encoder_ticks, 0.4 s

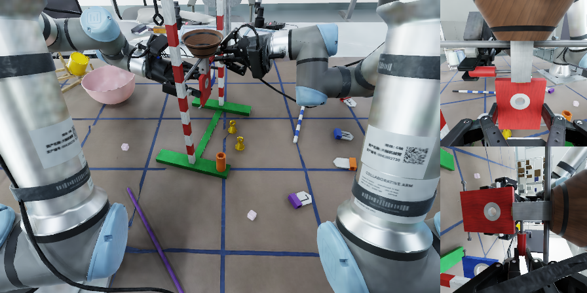R joints 92 -65 119 -195 -24 -127, 539 26 249, 27 93 -26, 8 25 96, 14. L joints -83 -112 -104 -109 28 150, 474 59 186, -26 -93 -26, -96 27 0, 72. Camera -133 -7 579, 68 2 -73, 2 -100 -2
3097,1305,3407,-171,1779,603,14,1107,776,862,804,2362,3751,72

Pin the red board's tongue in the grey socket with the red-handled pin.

3099,1300,3416,-180,1776,606,0,1107,776,862,804,2362,3751,31
